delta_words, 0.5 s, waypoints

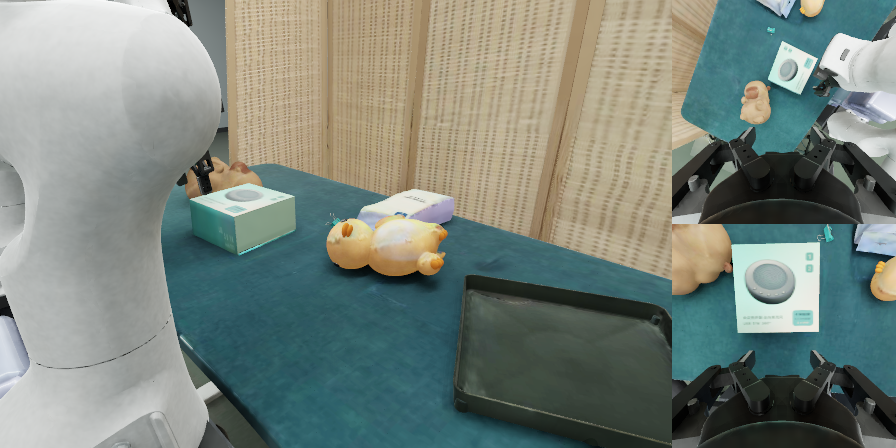R -281 223 740, 9 99 10, 75 0 -66, 85. L -353 -37 911, 2 100 1, -28 1 -96, 85. Camera 364, 0 38 92, 100 0 0

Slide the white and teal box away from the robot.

R left 6 down 18 away 7 ccw 2 L left 7 away 4 ccw 1 tipleft 1
